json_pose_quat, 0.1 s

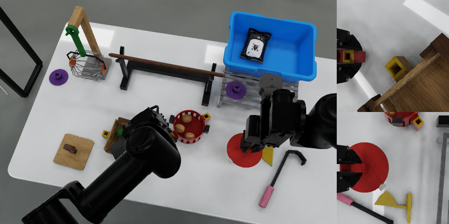R 394 -164 147, 0 1 -100, 2 -100 -1, 14. L 414 70 28, 23 -26 -94, 76 65 0, 20. Camera 142 22 896, 39 7 -92, 18 -98 0
{"right": {"position": [0.394, -0.164, 0.147], "rotation": [0.003, -1.000, -0.009, -0.002], "gripper": 0.014}, "left": {"position": [0.414, 0.070, 0.028], "rotation": [0.160, 0.412, 0.894, -0.072], "gripper": 0.020}}

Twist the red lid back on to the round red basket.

{"right": {"position": [0.402, -0.144, 0.144], "rotation": [0.001, -1.000, 0.010, -0.002], "gripper": 0.000}, "left": {"rotation": [0.161, 0.412, 0.894, -0.072], "gripper": 0.008}}
